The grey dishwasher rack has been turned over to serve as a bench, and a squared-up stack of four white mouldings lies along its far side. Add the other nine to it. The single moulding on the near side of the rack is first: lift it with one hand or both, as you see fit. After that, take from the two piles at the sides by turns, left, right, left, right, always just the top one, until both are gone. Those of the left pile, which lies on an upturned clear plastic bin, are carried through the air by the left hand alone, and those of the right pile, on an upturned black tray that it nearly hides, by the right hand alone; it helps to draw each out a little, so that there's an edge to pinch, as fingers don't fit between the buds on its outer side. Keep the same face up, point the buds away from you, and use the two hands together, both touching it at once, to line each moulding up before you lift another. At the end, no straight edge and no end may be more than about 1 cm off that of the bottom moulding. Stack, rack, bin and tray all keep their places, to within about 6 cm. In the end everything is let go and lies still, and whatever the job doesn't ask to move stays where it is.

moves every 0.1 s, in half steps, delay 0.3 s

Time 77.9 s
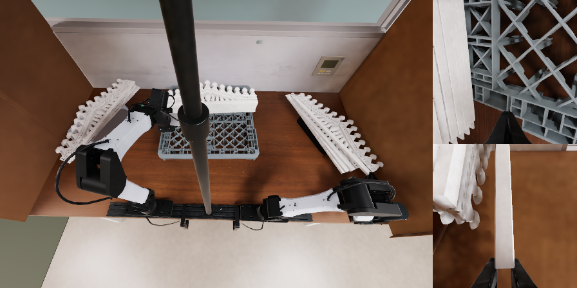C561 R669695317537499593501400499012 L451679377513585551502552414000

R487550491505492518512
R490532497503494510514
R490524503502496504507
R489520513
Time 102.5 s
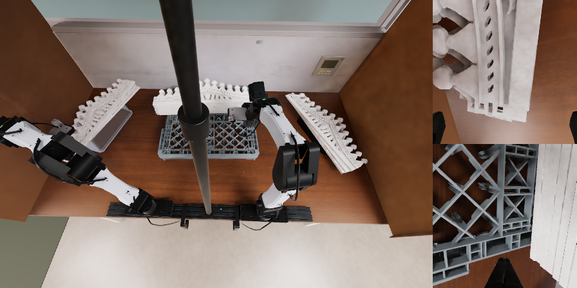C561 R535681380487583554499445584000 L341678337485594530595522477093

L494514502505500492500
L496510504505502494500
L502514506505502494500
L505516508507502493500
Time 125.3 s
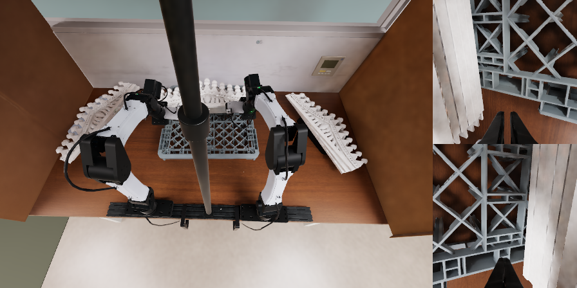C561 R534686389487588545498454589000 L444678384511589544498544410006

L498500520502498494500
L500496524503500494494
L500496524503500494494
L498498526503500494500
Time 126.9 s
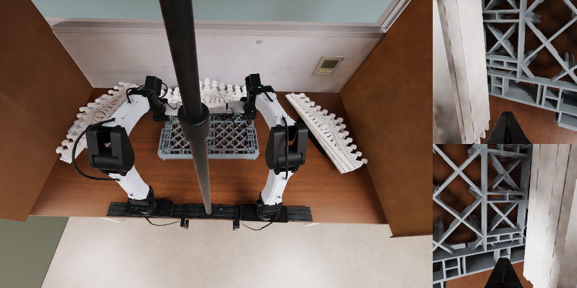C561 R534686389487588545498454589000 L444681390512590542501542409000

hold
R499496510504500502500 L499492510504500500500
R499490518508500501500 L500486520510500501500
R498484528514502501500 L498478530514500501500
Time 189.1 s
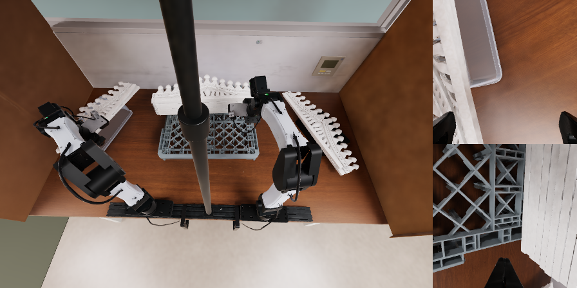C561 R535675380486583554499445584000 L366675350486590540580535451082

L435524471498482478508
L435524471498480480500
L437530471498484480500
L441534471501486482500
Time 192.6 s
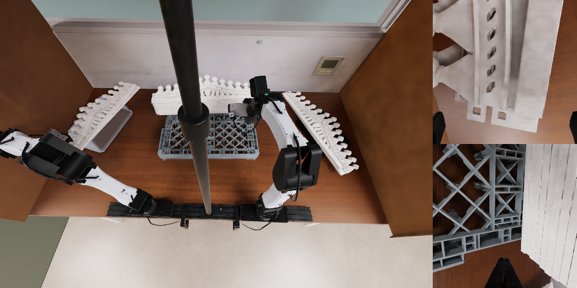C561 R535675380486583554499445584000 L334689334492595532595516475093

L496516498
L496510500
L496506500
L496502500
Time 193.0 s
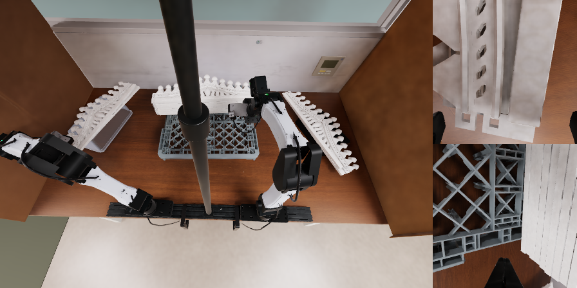C561 R535675380486583554499445584000 L335692333492595532596516475093

L494500500
L494500500
hold
hold
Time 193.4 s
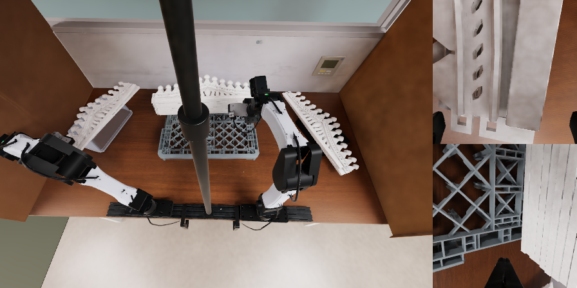C561 R535675380486583554499445584000 L335693333492595532596516475093

hold
hold
hold
L500502500498500502460
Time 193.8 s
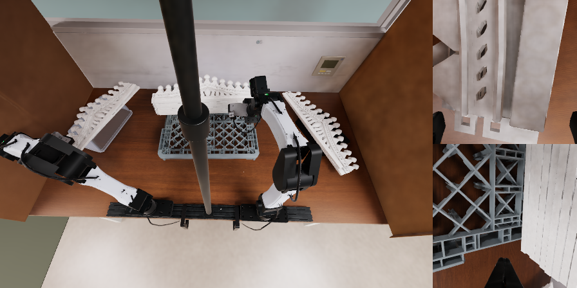C561 R535675380486583554499445584000 L334693333492594532595517475093

L500500500498500502460
L502500498498500500467
L504500498498500500480
L504500498498500500481
L504500498498500500481
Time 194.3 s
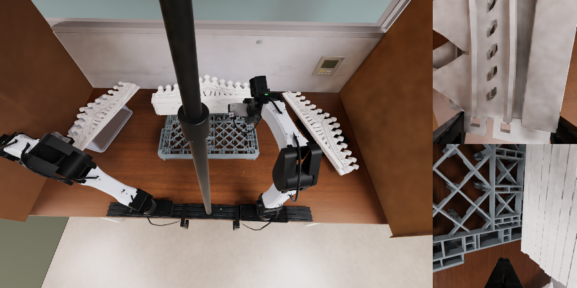C561 R535675380486583554499445584000 L334693333491594532595518475060

L502486498500500504490
L502472498500500506490
L502462500503500510490
L500450500503500514490
L518448495503498512490
L533448489503496512490
L537450489505494512490
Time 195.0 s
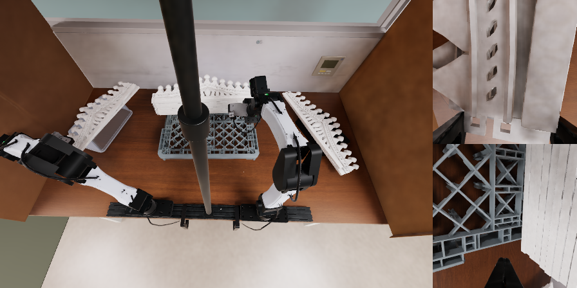C561 R535675380486583554499445584000 L334692333490594532595518475060

L531452491505494512490
L514458501507496511490
L503462508507498511490
L495472510507500511490
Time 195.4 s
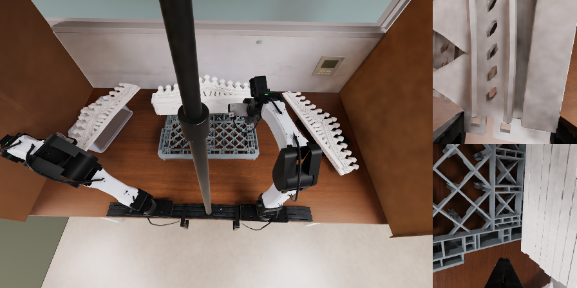C561 R535675380486583554499445584000 L340690330489595530596518478060

L493478511507500511490
L493488511507500511490
L493496511507500509490
L493488509505500510519
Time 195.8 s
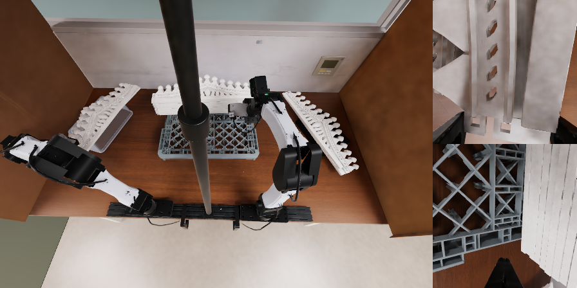C561 R535675380486583554499445584000 L342690329488595530596518479060

L493480509505500510519
L493476507505500510514
L495476506505500508500
L493474507505500510500
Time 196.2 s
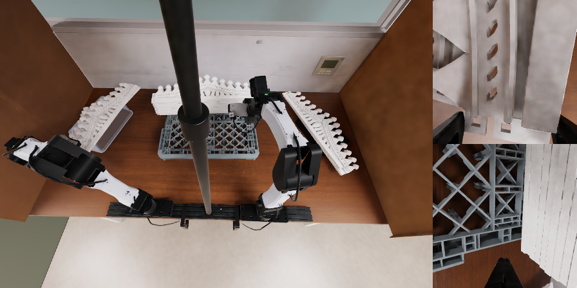C561 R535675380486583554499445584000 L342693329488594531596519480070

L493474509505500510500
L500460506503500508500
L512452501502502506500
L519458507499504518500
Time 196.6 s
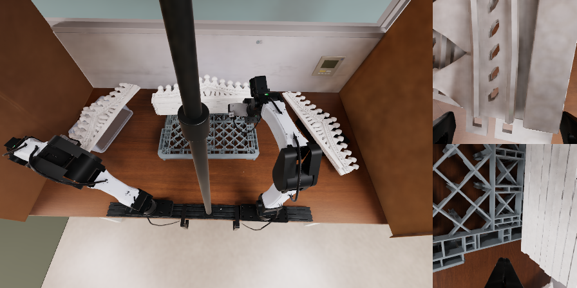C561 R535675380486583554499445584000 L342692329486594531596521480078

L519464512499508532500
L527478516497510538500
L529492510493510537500
L529498508491508539500
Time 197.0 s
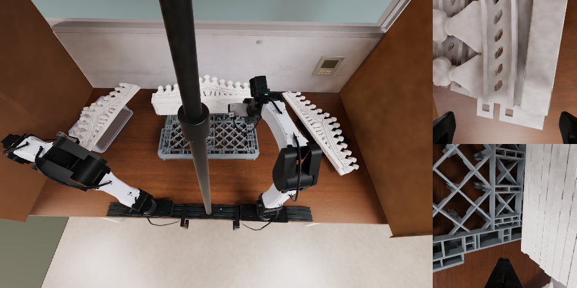C561 R535675380486583554499445584000 L344686330479592533593529479078

L527500506491506541500
L526500504493504541494
L526500502495504541494
L526504504497502540493
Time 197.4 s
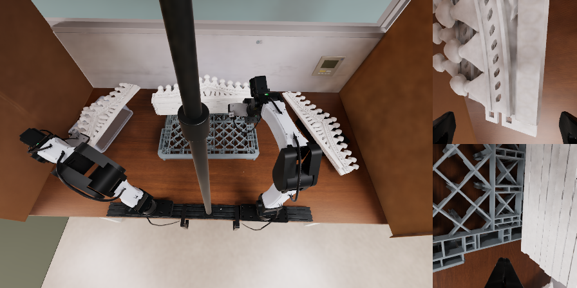C561 R535675380486583554499445584000 L349682334460584536582551474078

L526504504497502540500
L526508504499500540493
L526510502501498540495
L526512502503496538493
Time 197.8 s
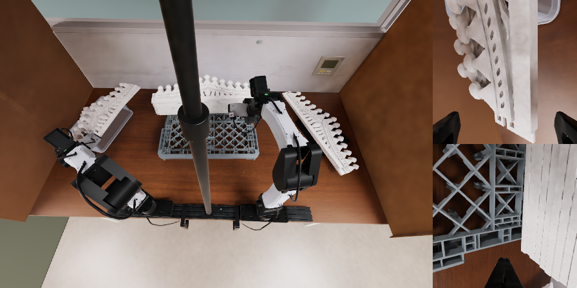C561 R535675380486583554499445584000 L355681337441570540565571473070

L526514500505496538495
L526516500509494535490
L528520500511492533493
L528524502513490531490
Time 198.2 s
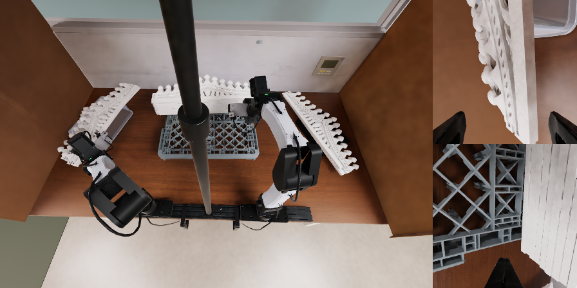C561 R535675380486583554499445584000 L360681340427549547544587477061

L526530500512488527493
L515540493499488514500
L499546488492488505500
L485534493494490502500
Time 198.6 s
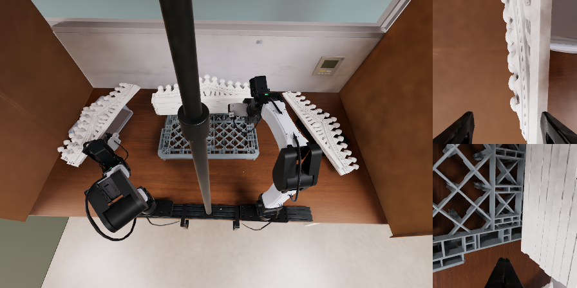C561 R535675380486583554499445584000 L367679343417518553518598494047

L484534499494494500500
L490530497492496499500
L490526497492496499500
L488524497494496498500
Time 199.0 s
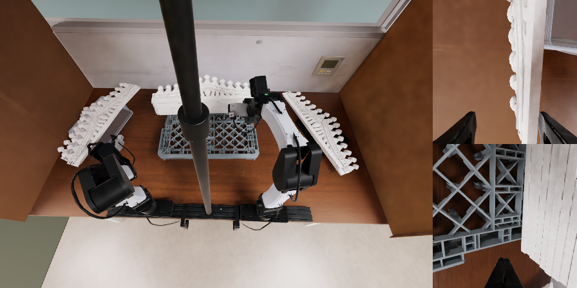C561 R535675380486583554499445584000 L367682343415515551515599496047

L484526497494496497500
L482524497496496496500
L484516499
L488512503
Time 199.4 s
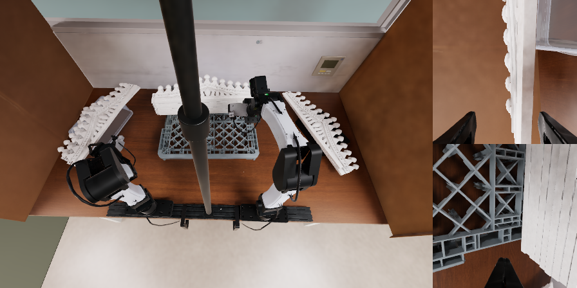C561 R535675380486583554499445584000 L366685344415515550514599494047

L492508505
L492506505
L492504505
L492504505
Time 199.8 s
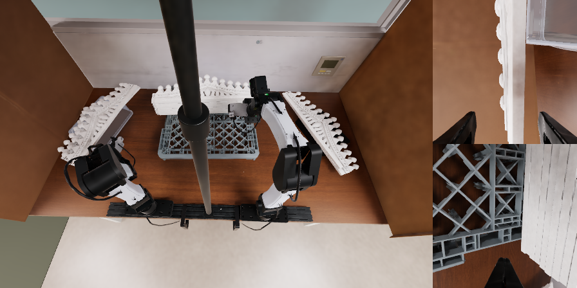C561 R535675380486583554499445584000 L365687343414517548515599493047

L492502505
L492498505
L494494504
L498496502
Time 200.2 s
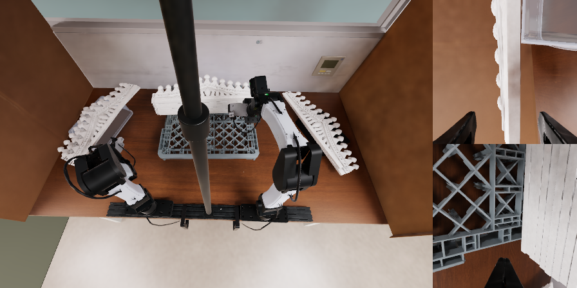C561 R535675380486583554499445584000 L365688343414518548516598492047

L500498502
hold
hold
L488508501500502504500
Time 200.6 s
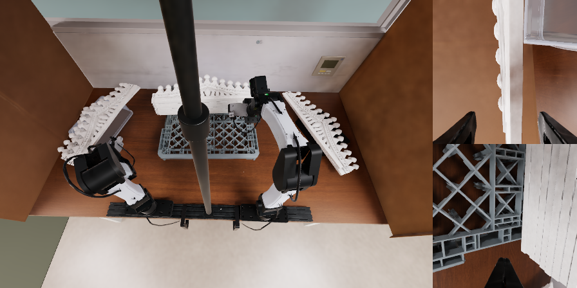C561 R535675380486583554499445584000 L364687343414517548516598493047

L474516502503502508500
L466528505497502506500
L465530511494504502500
L465516515496504504500
L463508517498504504500
L475508514
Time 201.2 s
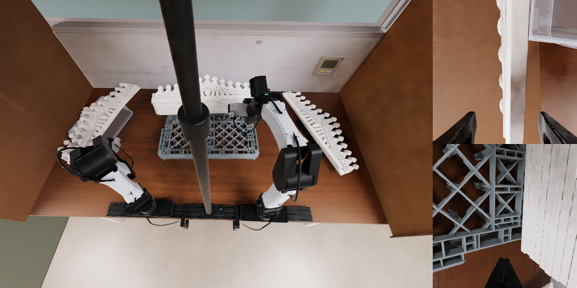C561 R535675380486583554499445584000 L358689344413512547511599496047

L487506509
L496506504
L500506502
L502506500498500500462
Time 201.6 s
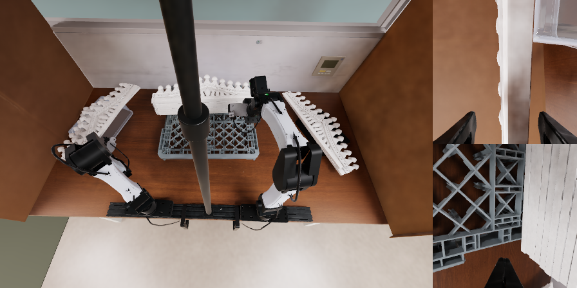C561 R535675380486583554499445584000 L353690346413510548509599496047

L502506500498500500462
L502506498496500500482
L502508500
L502508500
